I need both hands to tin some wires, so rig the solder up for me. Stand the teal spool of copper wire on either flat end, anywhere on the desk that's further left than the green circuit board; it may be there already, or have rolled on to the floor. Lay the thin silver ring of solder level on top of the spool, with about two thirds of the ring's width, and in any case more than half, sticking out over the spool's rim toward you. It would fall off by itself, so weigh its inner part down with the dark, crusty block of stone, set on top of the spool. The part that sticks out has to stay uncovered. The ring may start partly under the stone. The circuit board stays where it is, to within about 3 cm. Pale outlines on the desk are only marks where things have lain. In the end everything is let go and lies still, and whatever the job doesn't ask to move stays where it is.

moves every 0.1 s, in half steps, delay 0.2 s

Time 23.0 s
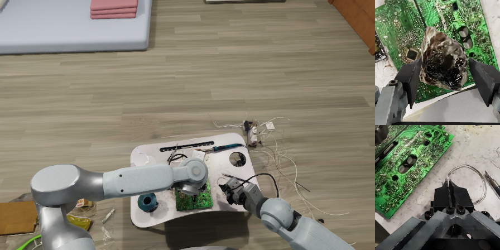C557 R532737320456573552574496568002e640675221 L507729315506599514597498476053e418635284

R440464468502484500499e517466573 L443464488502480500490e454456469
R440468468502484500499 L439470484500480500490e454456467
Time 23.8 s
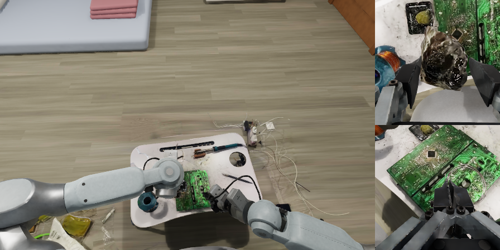C557 R511727308447573543561497580002e641669241 L485720310502599516600497502053e402626271

R444500472500486500499e478498557 L443498486500480500490e465482454
R432500465500484500499 L429498485500478500490e460480443
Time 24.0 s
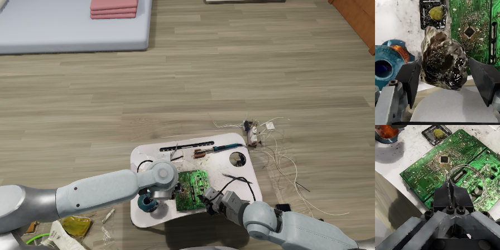C557 R506726305445572542558497582002e639670245 L481719309501599516600498506053e399625267

R459502481500492500499 L458498491500488500490
R457502477500490500499e477498543 L465502490500488500490
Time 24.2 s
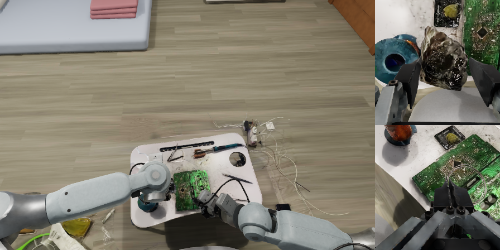C557 R500726302443572539553497585002e637670250 L474719308500599516599498514053e395624263

R448502472500488500499e468498556 L457504489500484500490
R432500465502484500499 L445508486500482500490
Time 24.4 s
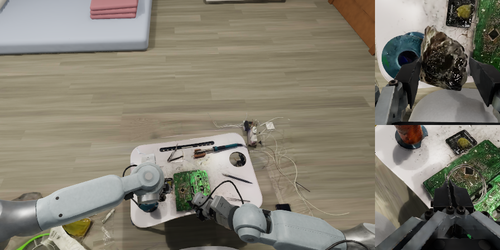C557 R496726299442572537550497586002e634671254 L470719307499599516598498519053e393623258

R457502479502490500499 L466506492500490500490
R457502479500490500499e469494546 L473510490498492500490
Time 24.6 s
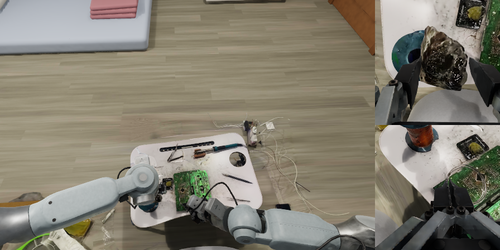C557 R490726296440572534546497589002e631671259 L466719306498599516597498525053e390623255

R448502474500488498499e458492557 L470512492500490500490
R434500467502484500499 L463514489500488500490
